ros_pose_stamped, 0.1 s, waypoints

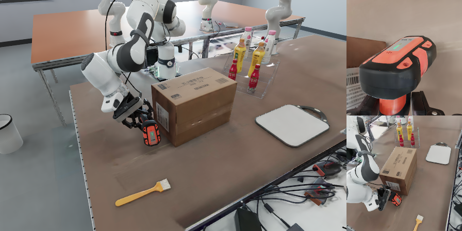R 564 -387 100, 16 48 -86, -6 -87 -49, 38. Camera 1206 -612 665, -70 38 -61, 48 87 0
pose: {position: {x: 0.5641, y: -0.3870, z: 0.1000}, orientation: {x: -0.964, y: 0.049, z: -0.070, w: 0.252}}
gripper: {position: 0.0384}

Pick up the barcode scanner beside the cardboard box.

pose: {position: {x: 0.5638, y: -0.3867, z: 0.0902}, orientation: {x: -0.963, y: 0.051, z: -0.072, w: 0.255}}
gripper: {position: 0.0000}
